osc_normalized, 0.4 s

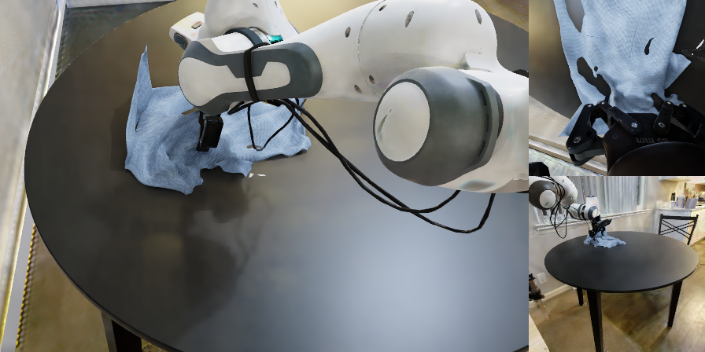R 801 322 35, 26 22 -94, -97 6 -25, 88. Camera -151 362 806, 72 -11 -68, -16 -99 0

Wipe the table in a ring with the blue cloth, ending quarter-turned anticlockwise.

[0.022, -0.063, 0.022, -0.005, 0.002, 0.005, -1.00]
